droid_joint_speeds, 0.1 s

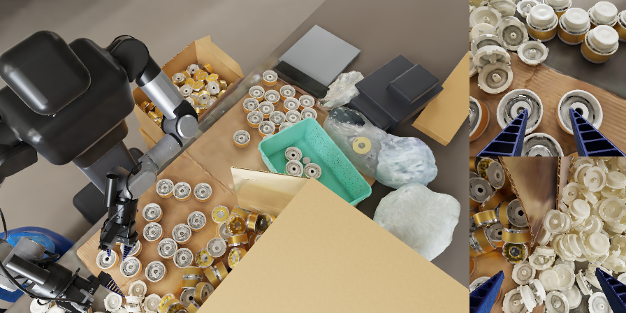R joints 2 -49 -13 -126 -50 61 -85, 434 -330 213, 77 19 -61, 25 -97 1, 103. L joints -49 12 -71 -98 19 53 58, 276 -227 88, 29 -68 -67, -90 -43 6, 50. Camera 732 -133 1288, -30 34 -89, 75 66 0

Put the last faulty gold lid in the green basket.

[0.00, 0.00, 0.00, 0.00, 0.00, 0.00, 0.00, 0.00, -0.16, -0.09, -0.17, 0.14, -0.01, -0.07, -0.03, 0.51]
